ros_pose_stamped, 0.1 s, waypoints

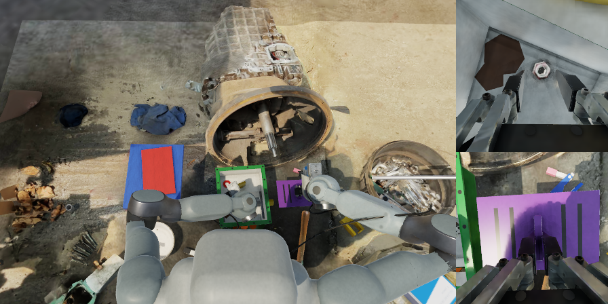R 399 -248 220, 26 5 -97, 7 -100 -4, 8. L 385 -13 45, 24 3 -97, 46 -89 8, 39. Camera 7 17 1583, 38 1 -93, 2 -100 -1
right_pose: {position: {x: 0.3986, y: -0.2484, z: 0.2198}, orientation: {x: -0.991, y: -0.033, z: -0.130, w: 0.022}}
right_gripper: {position: 0.0080}
left_pose: {position: {x: 0.3852, y: -0.0126, z: 0.0451}, orientation: {x: 0.963, y: 0.239, z: 0.120, w: 0.012}}
left_gripper: {position: 0.0392}

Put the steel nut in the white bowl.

right_pose: {position: {x: 0.3986, y: -0.2478, z: 0.2200}, orientation: {x: -0.991, y: -0.032, z: -0.127, w: 0.024}}
right_gripper: {position: 0.0000}
left_pose: {position: {x: 0.3858, y: -0.0145, z: 0.0401}, orientation: {x: 0.964, y: 0.238, z: 0.120, w: 0.013}}
left_gripper: {position: 0.0400}
